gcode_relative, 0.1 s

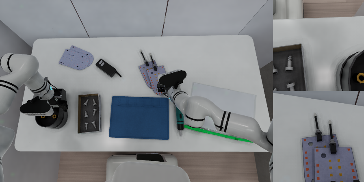R 432 -98 60, 56 18 -81, 31 -95 0, 31. L 299 368 73, -22 1 -98, -2 100 1, 32. Camera 157 -2 852, 28 4 -96, 2 -100 -3

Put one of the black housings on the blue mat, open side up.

T1 G91 G1 X0.0 Y0.0 Z0.0 A0.0 B0.0 C0.0 S29.8
T2 G91 G1 X-0.8 Y0.2 Z-1.0 A-0.4 B-0.1 C-0.1 S0.0
